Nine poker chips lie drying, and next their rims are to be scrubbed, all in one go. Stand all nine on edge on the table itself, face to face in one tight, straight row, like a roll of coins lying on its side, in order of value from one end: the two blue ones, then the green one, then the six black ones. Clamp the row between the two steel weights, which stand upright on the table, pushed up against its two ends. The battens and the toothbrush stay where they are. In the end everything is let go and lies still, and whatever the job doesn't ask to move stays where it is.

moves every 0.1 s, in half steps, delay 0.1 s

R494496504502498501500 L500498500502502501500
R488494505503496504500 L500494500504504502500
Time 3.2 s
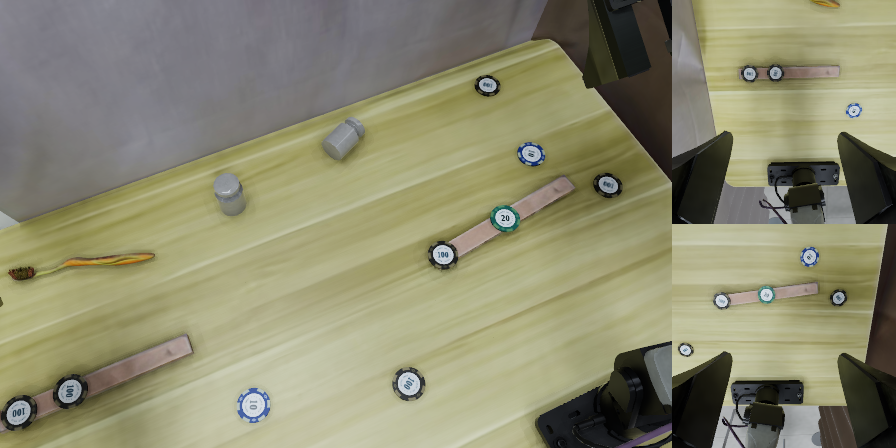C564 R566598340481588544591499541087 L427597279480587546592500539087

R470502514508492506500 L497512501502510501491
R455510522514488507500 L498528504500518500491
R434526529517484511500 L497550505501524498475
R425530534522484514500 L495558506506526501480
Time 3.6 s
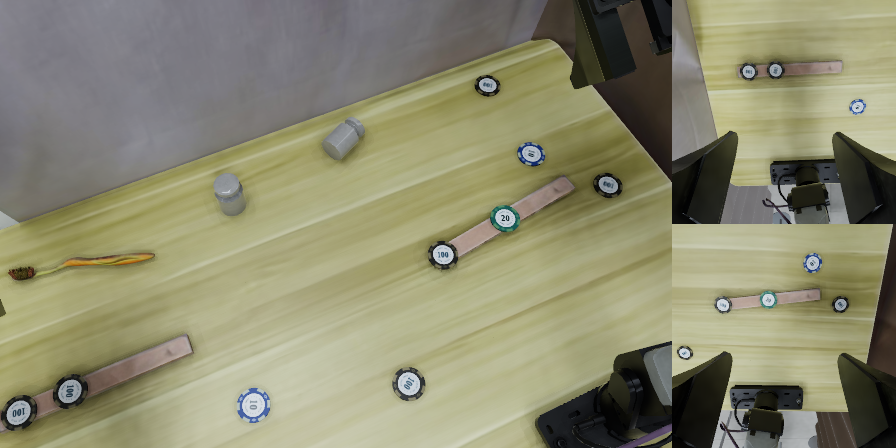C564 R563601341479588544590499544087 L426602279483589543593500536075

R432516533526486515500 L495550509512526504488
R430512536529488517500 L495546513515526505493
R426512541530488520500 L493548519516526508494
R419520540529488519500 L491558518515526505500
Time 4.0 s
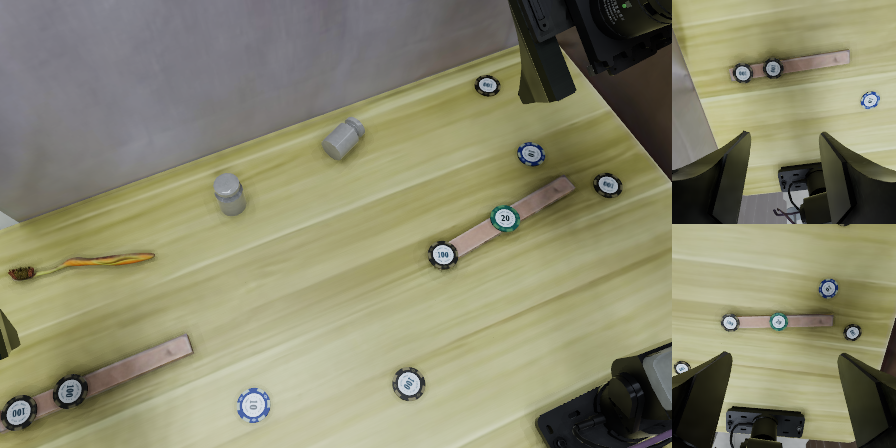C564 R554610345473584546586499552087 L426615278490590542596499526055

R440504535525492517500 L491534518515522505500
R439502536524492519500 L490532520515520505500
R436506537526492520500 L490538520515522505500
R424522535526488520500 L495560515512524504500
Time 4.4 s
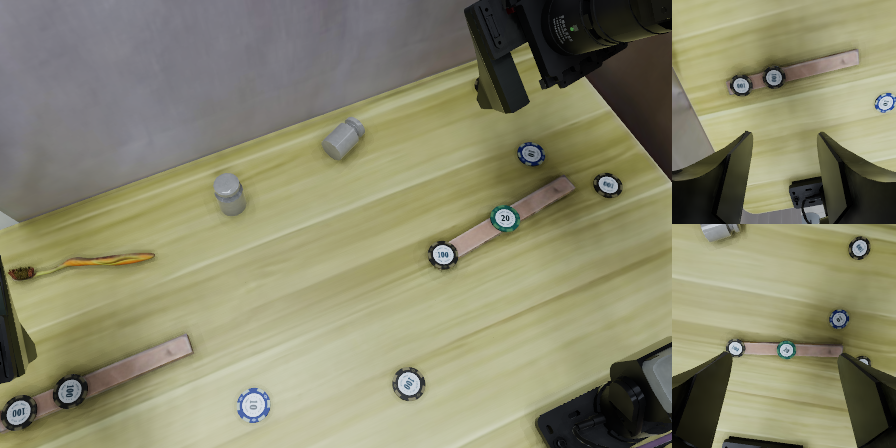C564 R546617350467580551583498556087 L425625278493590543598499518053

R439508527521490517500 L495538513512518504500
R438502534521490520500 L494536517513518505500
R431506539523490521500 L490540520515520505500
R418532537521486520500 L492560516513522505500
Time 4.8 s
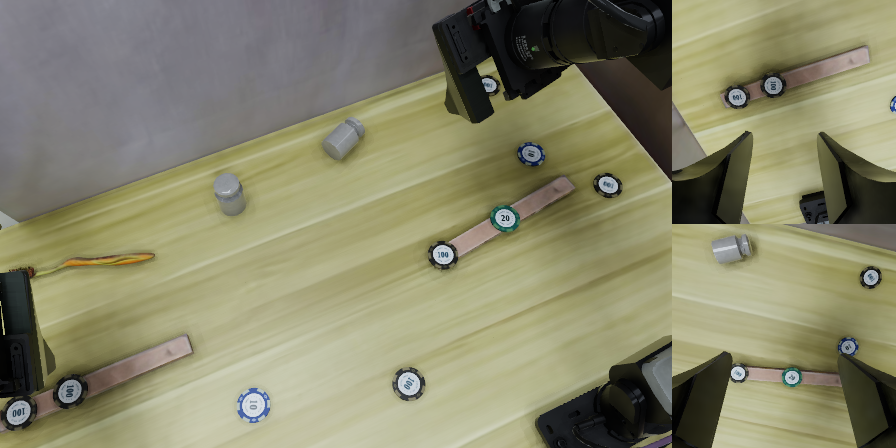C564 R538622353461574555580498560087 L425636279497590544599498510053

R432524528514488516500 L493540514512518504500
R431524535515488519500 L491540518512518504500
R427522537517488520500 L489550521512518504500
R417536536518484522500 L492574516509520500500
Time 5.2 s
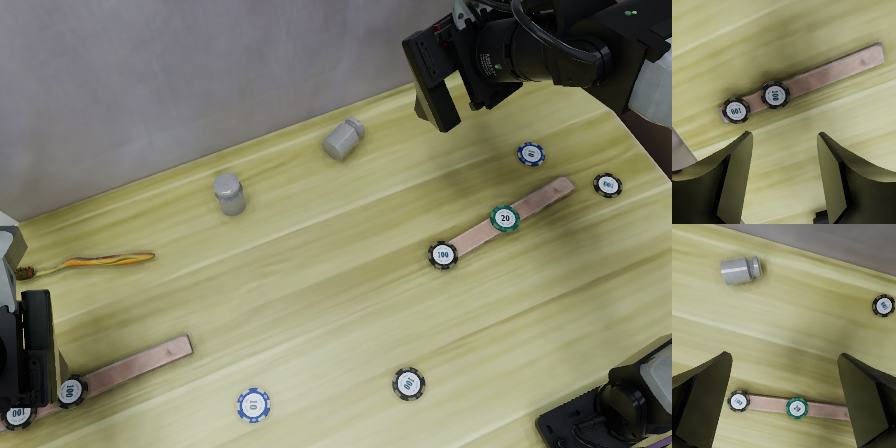C564 R531629357456570557577497563087 L424645279499589545600500503053

R431526526513486518500 L495554513507516499500
R430522527514486521500 L492542516511516501500
R426518532518486522500 L492536521513514502500
R415534535518484522500 L495550515509514500500
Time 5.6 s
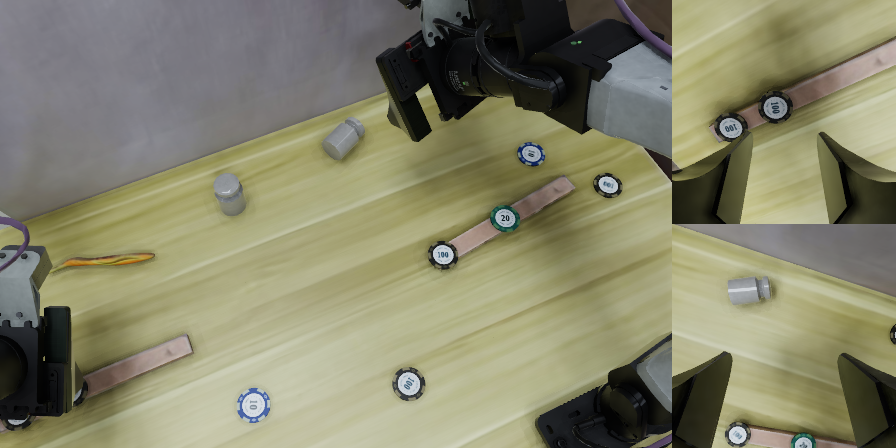C564 R523637361450565557574497567087 L424655279502589545600500497053

R432526524513486518500 L498538513507510499500
R432524524512486520500 L496526512507508499500
R427520528516484522500 L495518513509506500500
R420532529518482522500 L499522511508506497500
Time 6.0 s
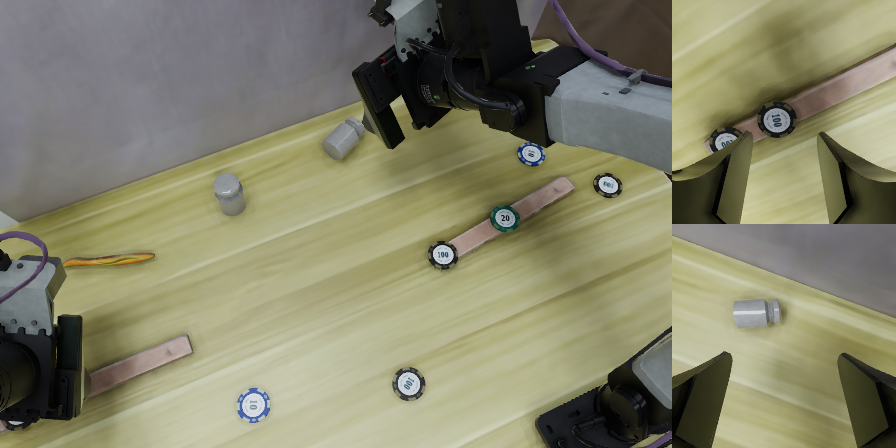C564 R516645365445560558571498570087 L423661280502589546600501494053

R435530519513484518500 L504522506506504496500
R442522513512486517500 L504512506506504496500
R447506516513488518500 L501502507506504496500
R447508516512488517500 L501500507504504496500
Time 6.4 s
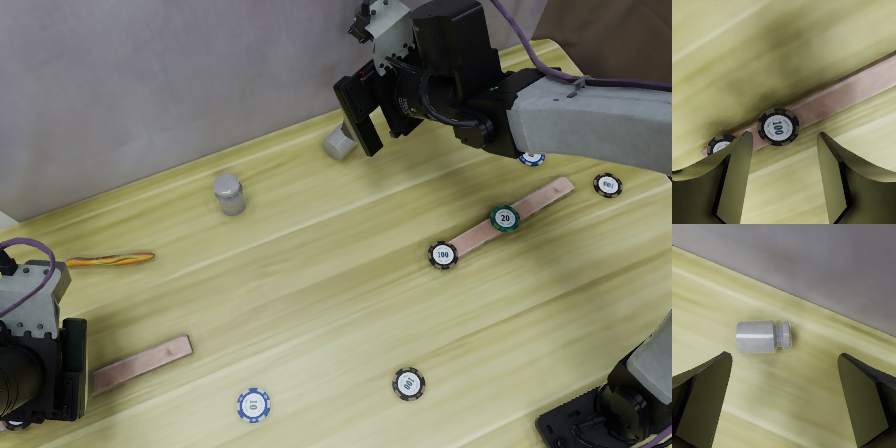C564 R509653368440556557568498573087 L423664280502589546600501493053

R453514510509488513500 L504500506504504496500
R459512506507488513500 L504500506504504496500
R465506503507490513500 L502496505504502497500
R471504499506490510500 L503498504
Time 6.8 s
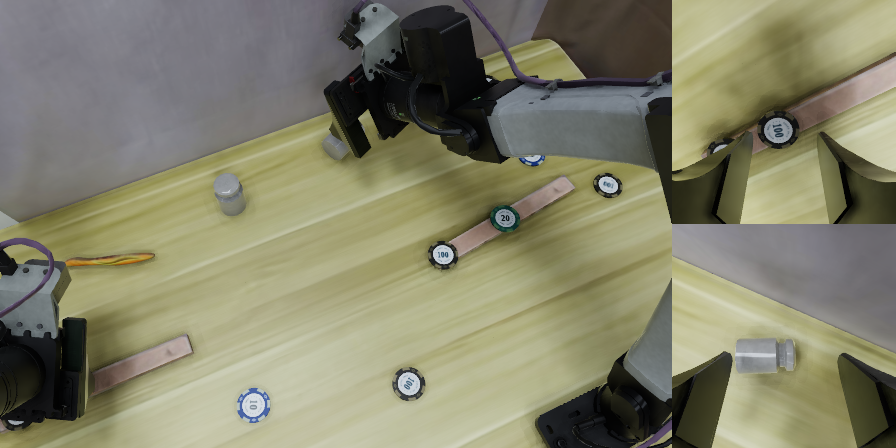C564 R506657370437553557567499575087 L423664280504588547600500492053

R475508496504492509500
R476512495503492508500
R477516493504492506500
R479512492504492506500
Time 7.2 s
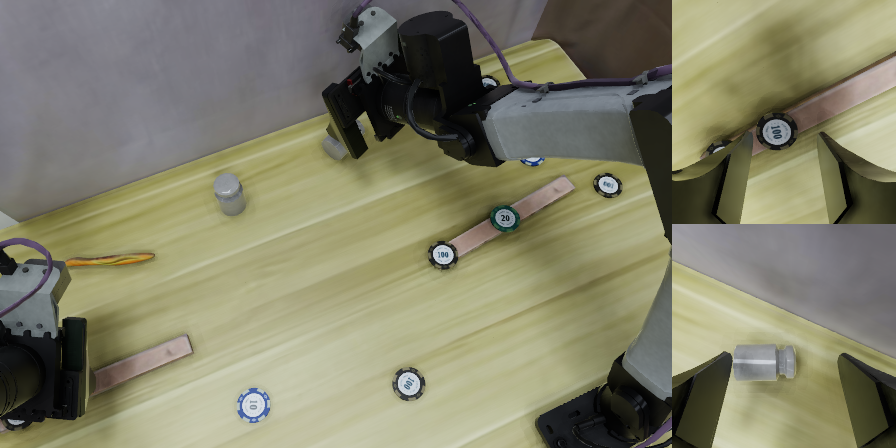C564 R505659371436551558566498575087 L423664281505588548600499492053

R479504492504492506500
R480498495504492506500
R480496495504492506500
R480498495502494505500
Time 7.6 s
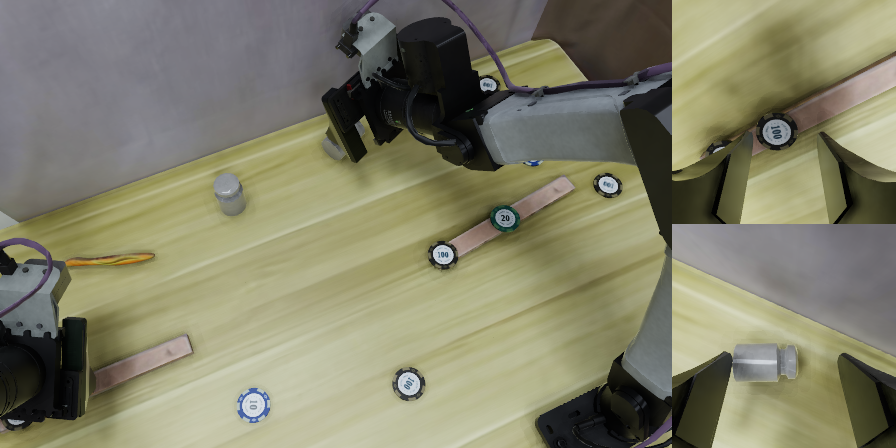C564 R504660371436550558566498575087 L423664281505588548600499492053

R481498493502494505500
R483500494500494504500
R489498495500496504500
R495500497
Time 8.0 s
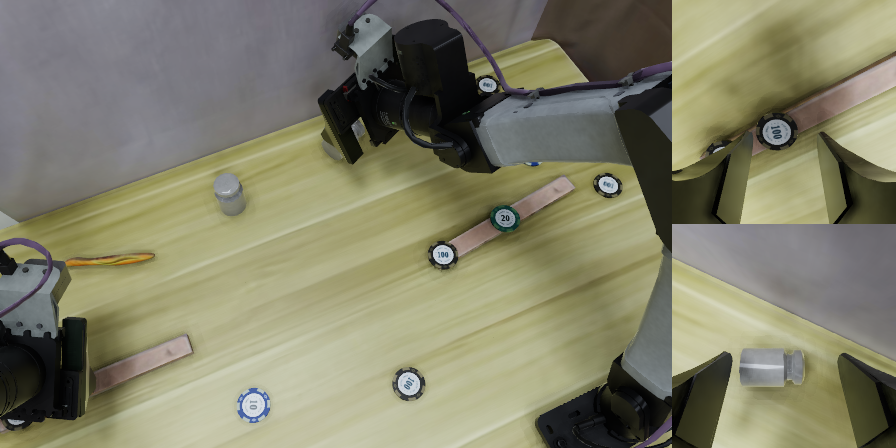C564 R502660370434549557564499577087 L423664281505588548600499492053

hold
hold
hold
hold
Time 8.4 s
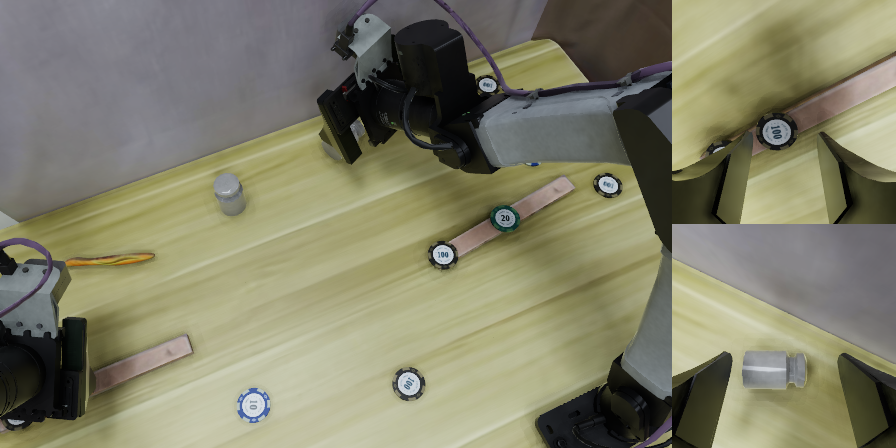C564 R502659370433548556564499577087 L423664281505588548600499492053

R500512496
R497520492
R498530490
R497532492
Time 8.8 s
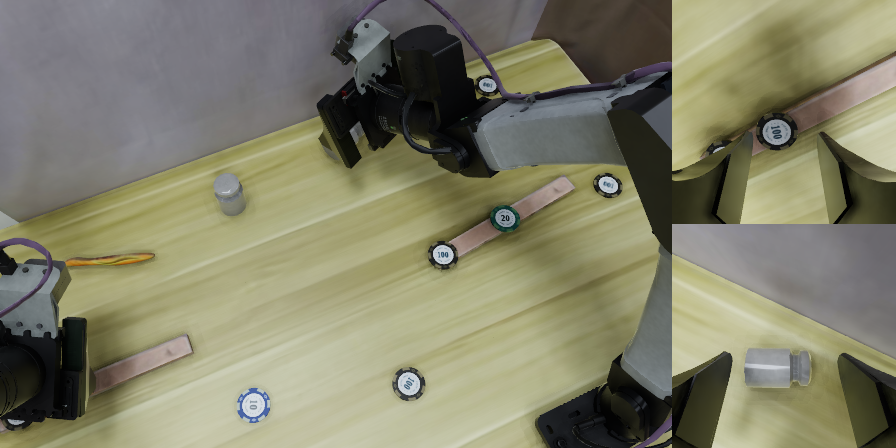C564 R502662369432549555563500577087 L423664281505588548600499492053

R498524499
R500516504
R500510509504504500500
R500510509504504500500
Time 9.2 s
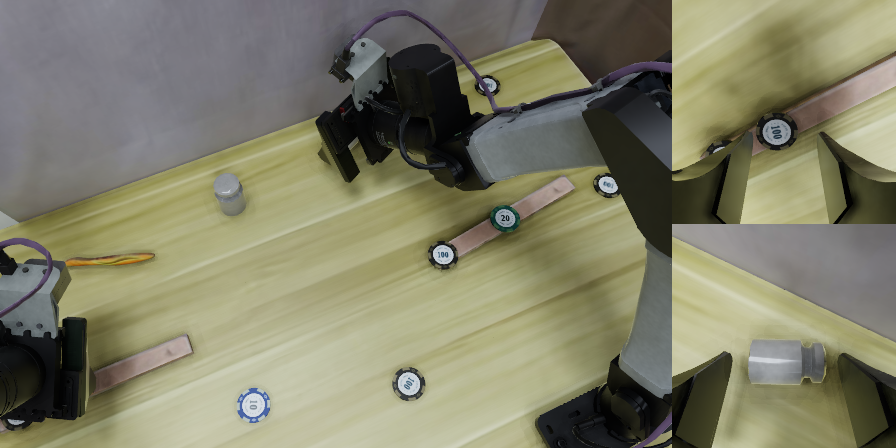C564 R501667367432550554563501578087 L423664281505588548600499492053

R501512507
R503510508
R505510507
R504510509503506499500
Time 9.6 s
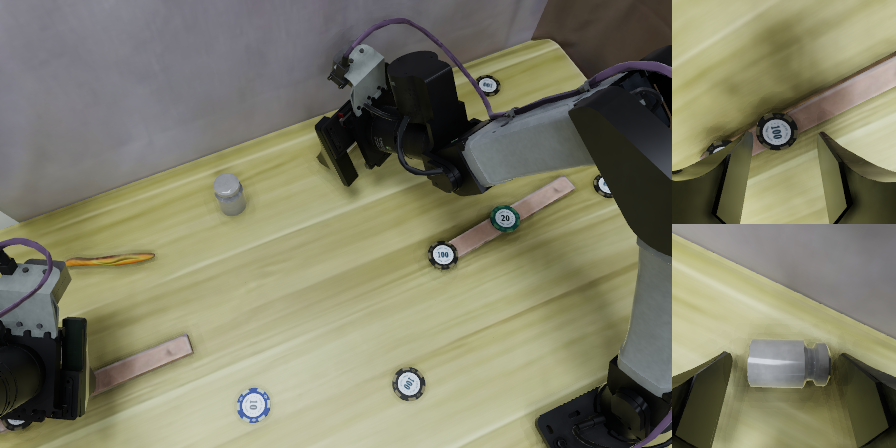C564 R501669367432549554563501578087 L423664281505588548600499492053

R504506509503506499500
R504504509503506499500
R505498507503506499500
R507498508503506499500
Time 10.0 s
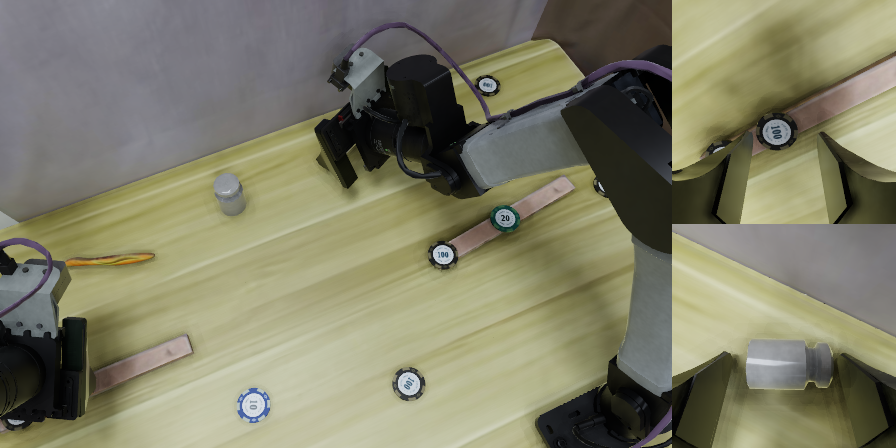C564 R501670367432549554563501578087 L423664281505588548600499492053

R507500508501506498500
R507498508502506496500
R507498508
R505498507
R504498506
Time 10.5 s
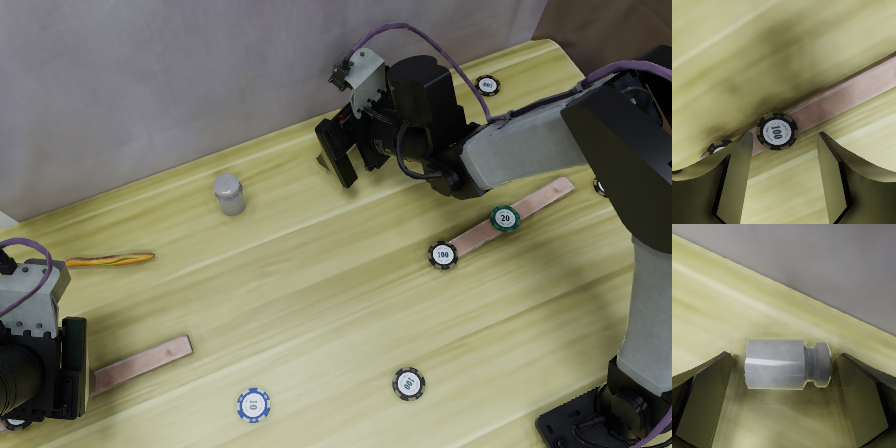C564 R501671367432549555564501577087 L423664281504588548600499492053

R503498504
hold
hold
hold
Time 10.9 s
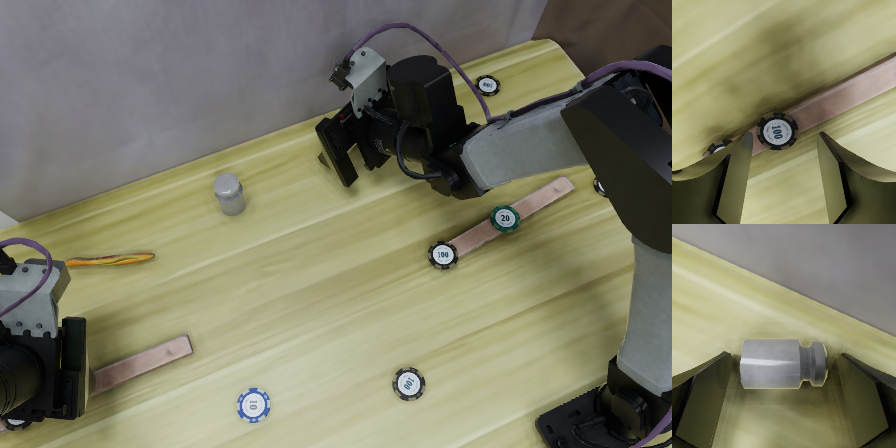C564 R501671368433549556565500576087 L423664281504588548600500492053

hold
R498498499500498500460
R497498501500498500460
R497496501500498500473
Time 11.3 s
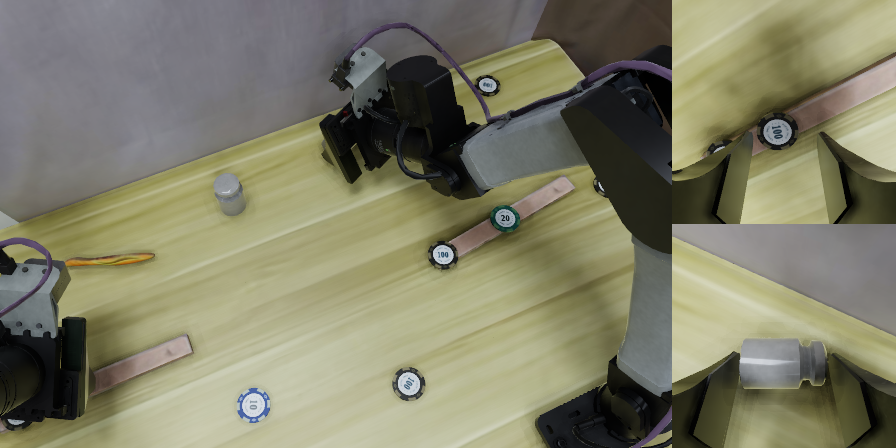C564 R501671368434549556565500576065 L423664281504588548600500492053

R499496502500498500487
R499496502500498500487
R499496502500500500487
R499488502
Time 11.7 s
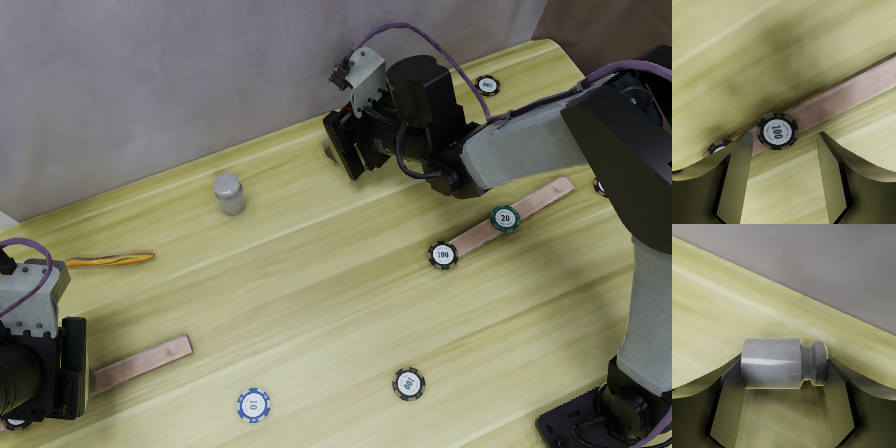C564 R501671368434549556565500576058 L423664281504588548600500492053

R499478502
R499458502
R499436502
R504430497503510504490
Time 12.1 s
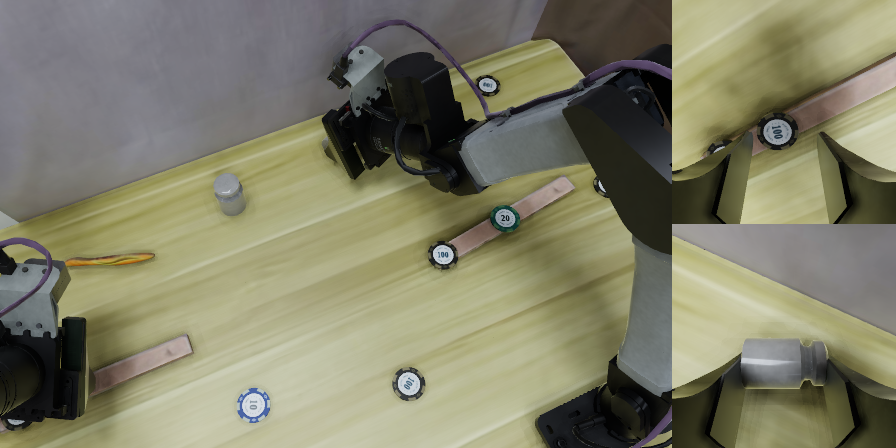C564 R502671367435552555565501576058 L423664281504588548600500492053

R503420499508522506490
R501418503515536510490
R501414503518544513490
R504412504521550517490
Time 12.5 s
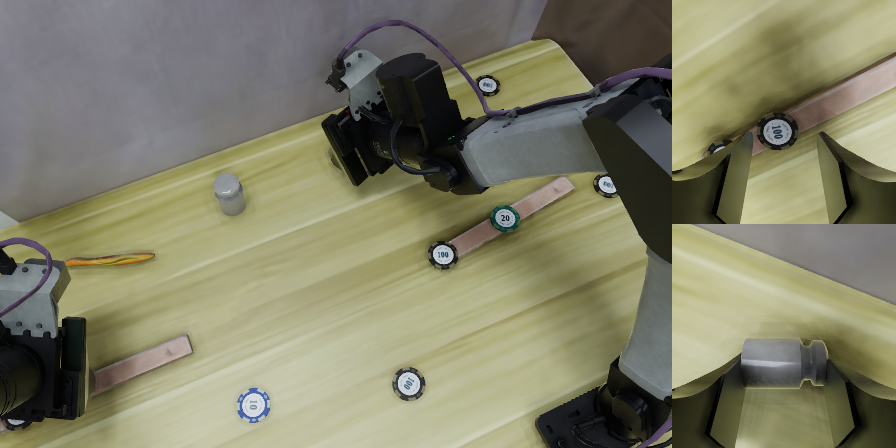C564 R504671363443560557570499571058 L423664281504588548600500492053

R510412512521556520490
R512412515523560521490
R515414514525560522490
R516418513525562522490
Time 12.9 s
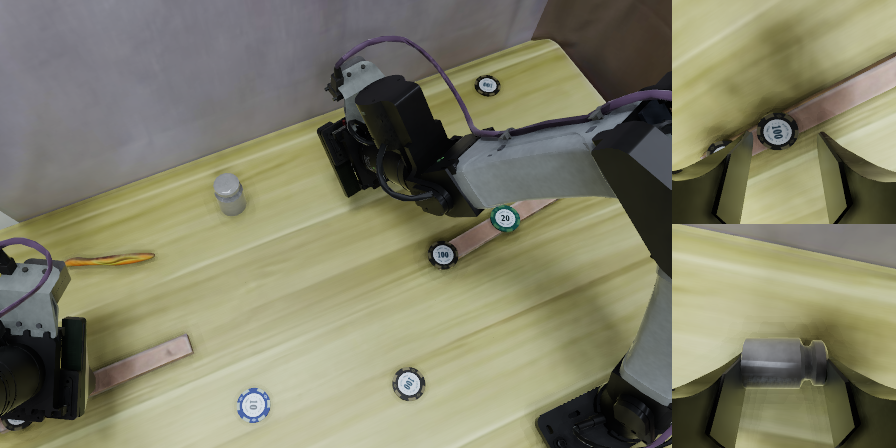C564 R506670359459561568584495555058 L423664281504588548600500492053

R520422510525562522490
R521426511525564522490
R524428510526564520490
R524430510526566520490
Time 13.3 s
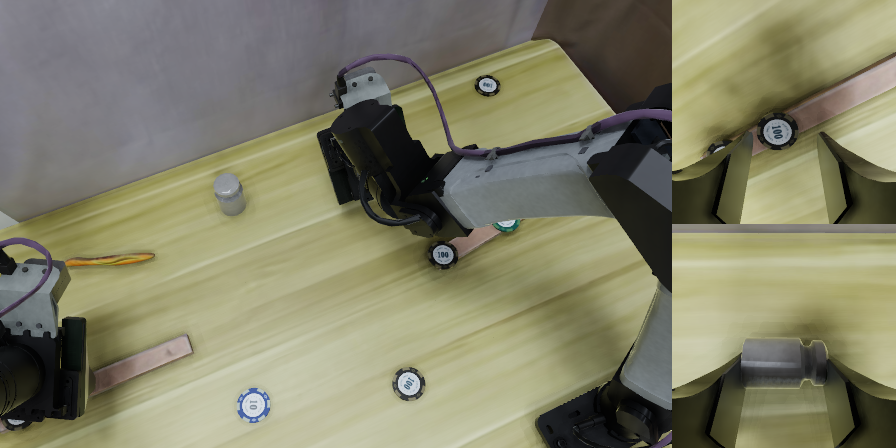C564 R509669356477559577594492534058 L423664281504588548600500492053

R521430511526566520490
R515432514526562520490
R511436519528558521490
R509446522524544519490
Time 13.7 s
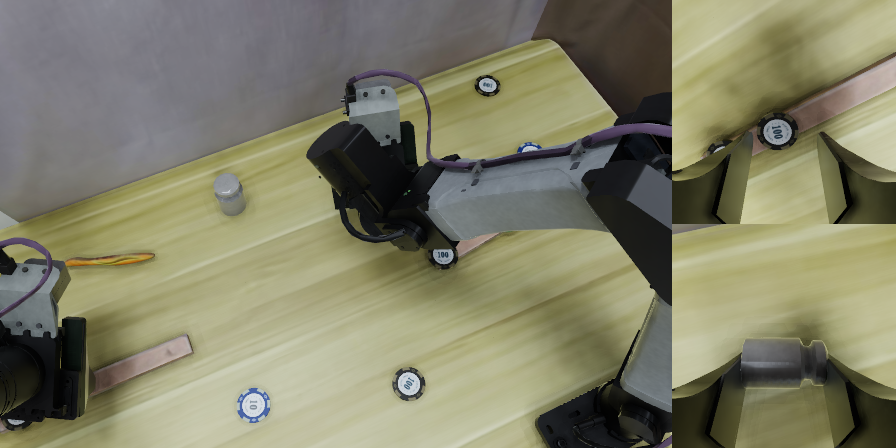C564 R512668352496557582599491511058 L423664281504588548600500492053

R510462521522532514490
R509476522520524510490
R504482522518518509490
R501484521518516509490
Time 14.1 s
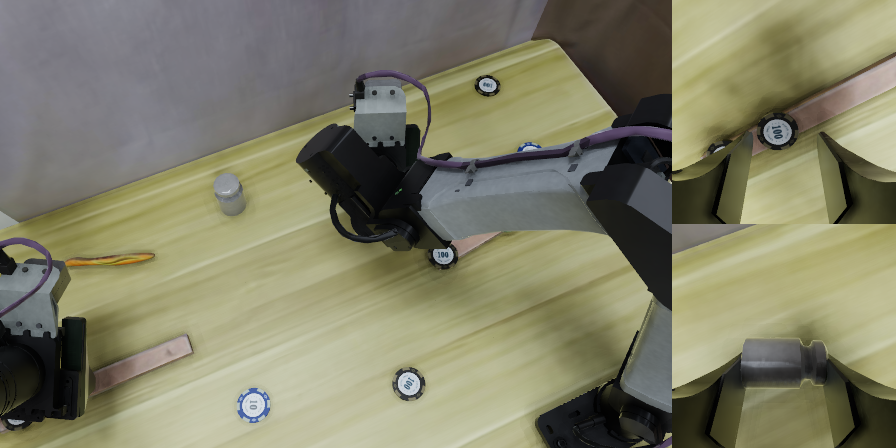C564 R513667352503555584600494501058 L423664281504588548600500492053

R500484522518514509490
R498478521520514510490
R497474523520514510490
R497468523521514511490
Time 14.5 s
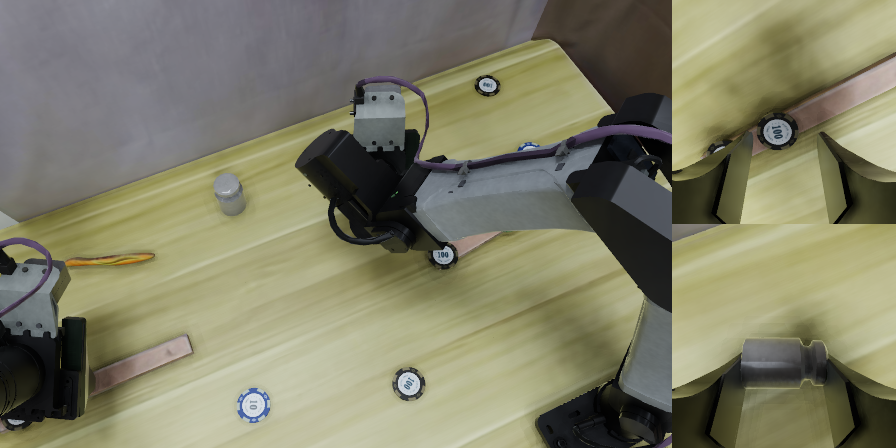C564 R513669352504556583600493500058 L423664281504588548600500492053

R497468523521512511490
R497466523521512511490
R497466523521512511490
R498470521520512510490
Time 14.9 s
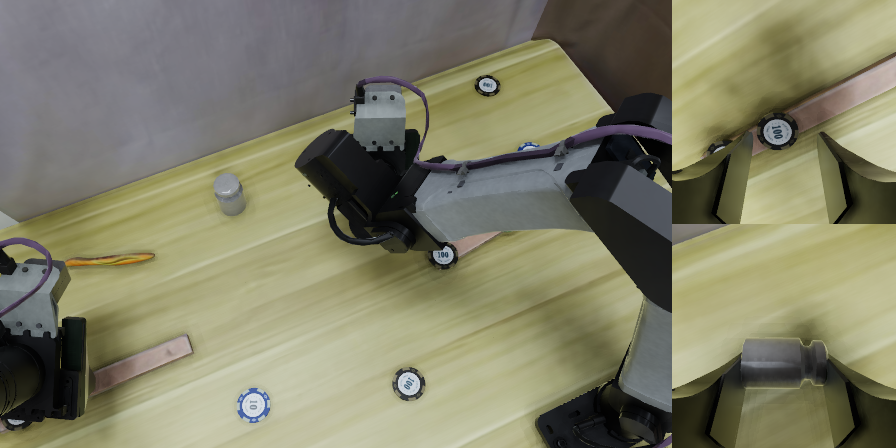C564 R513669353504554584600494499058 L423664281504588548600500492053

R498476517516510508490
R501482512511506505490
R502490505505504503490
R502496501
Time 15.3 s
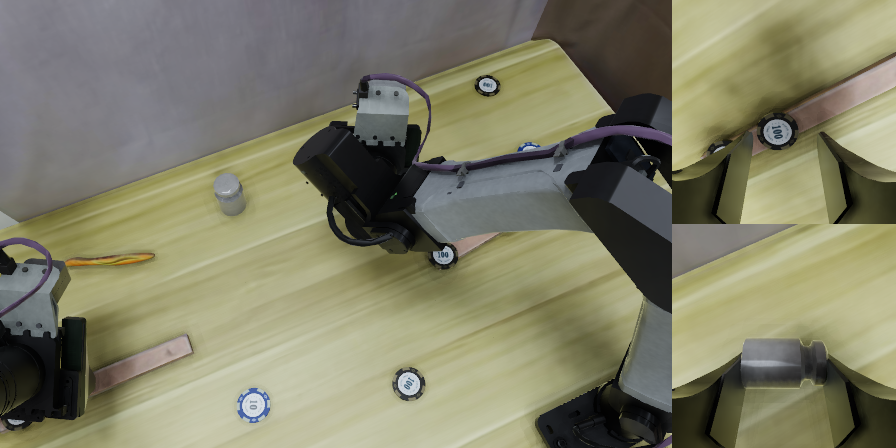C564 R513666355506549587600498494058 L423664281504588548600500492053

hold
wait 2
L495504497
R501500498 L492508494
R497508496 L491516491
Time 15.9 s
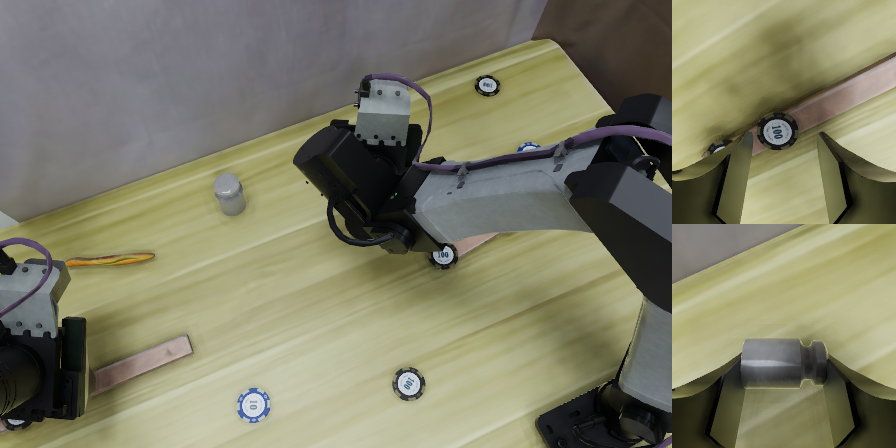C564 R513665355507548588600498493058 L423664281504588548600499492053

R496514494 L489520490
R496518494 L492520494
R498524495 L496522496
R497528496 L500526496
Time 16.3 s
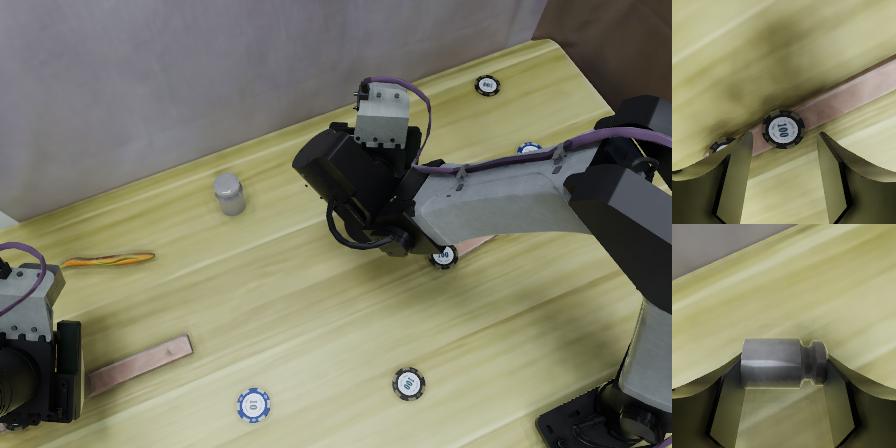C564 R512666354506548588600498494058 L422665280504588547600499493053

R499530497 L501528494
R498528499 L504528493
R498522499 L503526495
R497516501 L503522495
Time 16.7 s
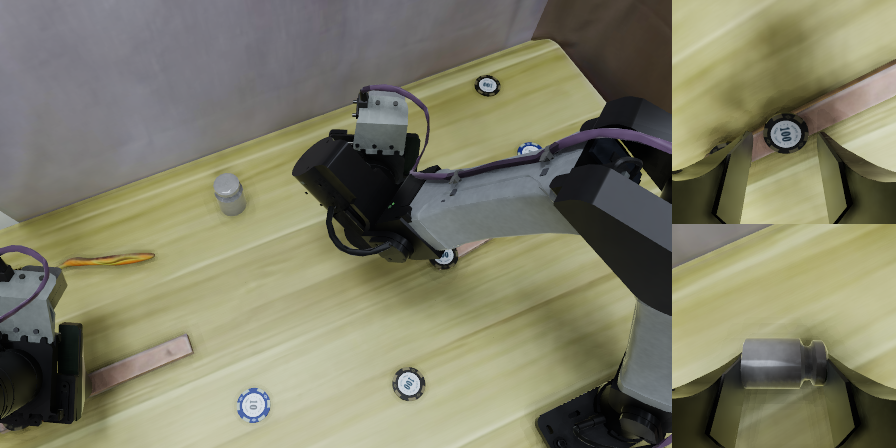C564 R512669354506548587600498494058 L421667280504588548600500493053

R499514502 L505518494
R499512502 L505516494
R500514500 L505516494
R502514501 L506516492
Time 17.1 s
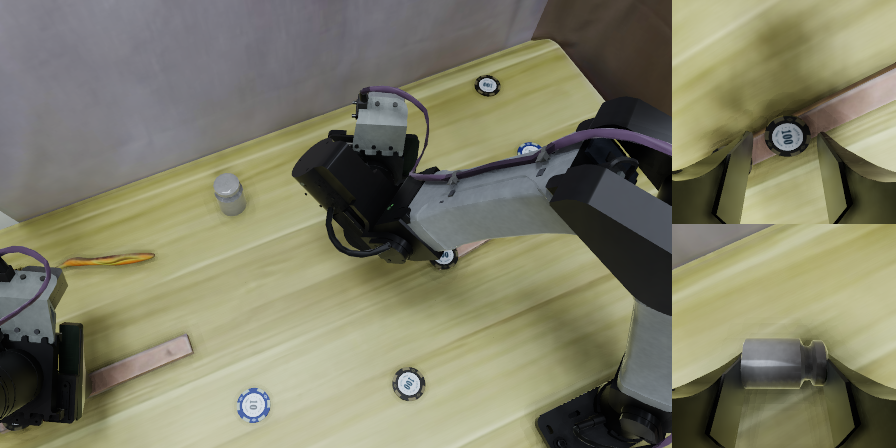C564 R512669354506548587600499494058 L421668280503588548600500493053

R502514501 L506516492
R502510501 L505512494
R502504501 L503506499
hold
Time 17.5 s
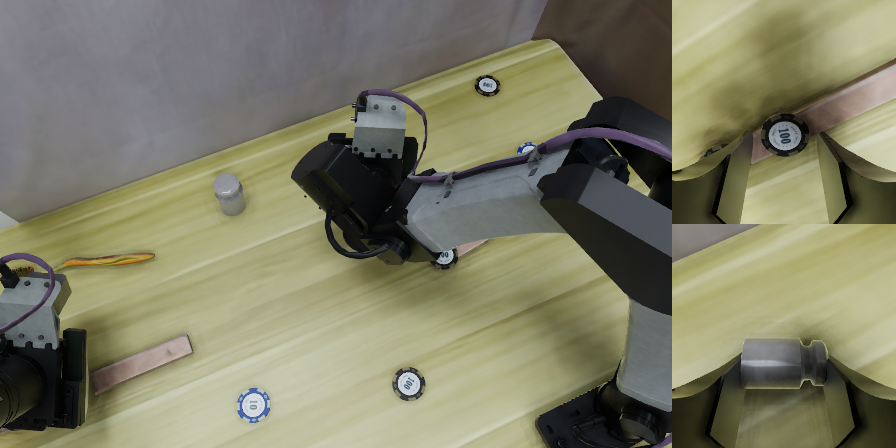C564 R512671354506548587600498494058 L421670279504588547600500493053

L504500502
L504500502
hold
hold
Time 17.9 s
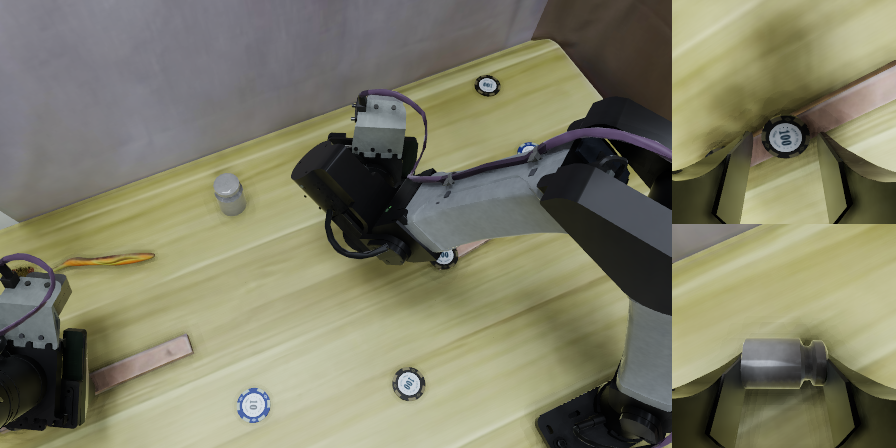C564 R512671354506548587600498494058 L421670279504588548600500492053

hold
hold
R502502501500500500523 L501500498501500498473
R500500500500500500523 L501500498501500498473
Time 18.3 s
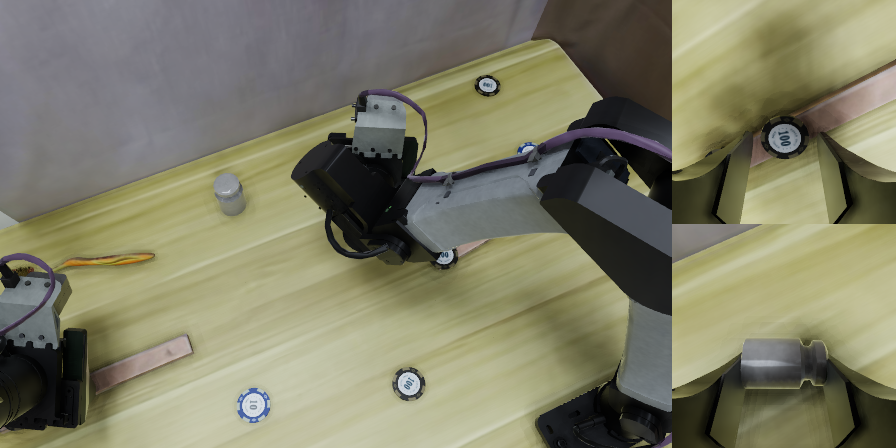C564 R512670354506548588600498494060 L421670279504587548600500492048

R501504498498498499518 L501500498500500500484
R505514491494496495500 L501500498500502500488
R504516488492496494500 L501500498500502500488
R504516488492496494500 L501500498500500500488
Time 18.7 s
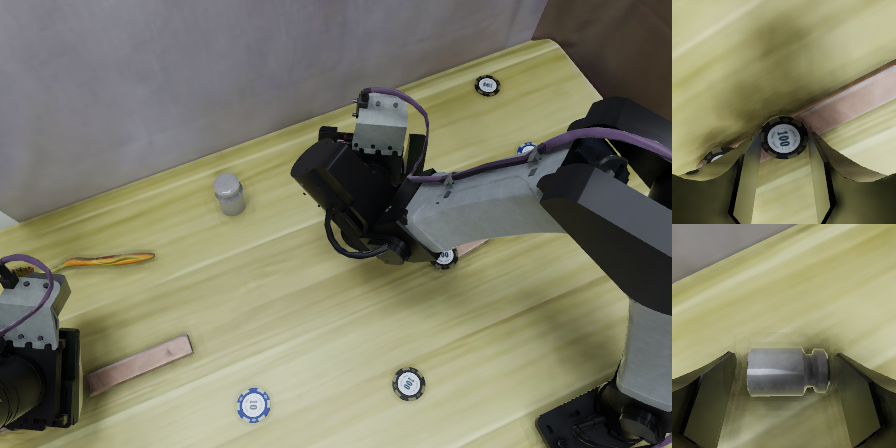C564 R512669355507545589600501492080 L421670279505587549600499492039

R505516489492496494500
R505510489492496494500 L501490498
R503504490492496494500 L501480498
R502492492493496496500 L501458498
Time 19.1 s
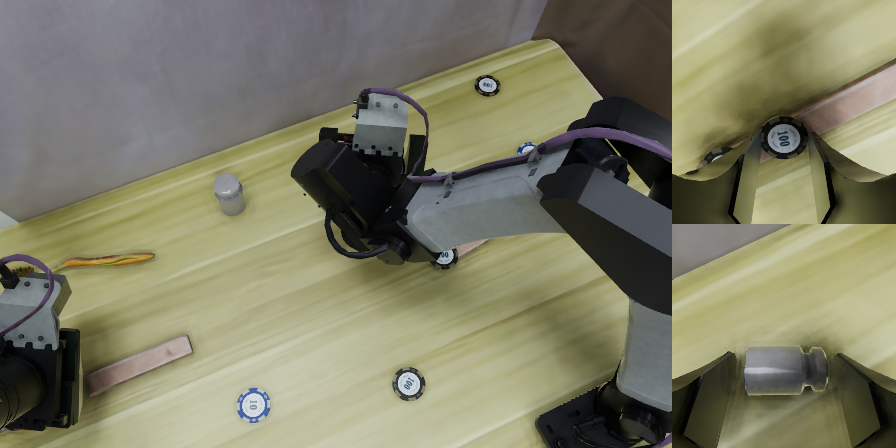C564 R512669355508546589600499492080 L421670279505587549600499491039

R498478495494496499500 L500436500
R495464497 L526424502
R491450500 L550420503
R487446503501496507500 L559436498
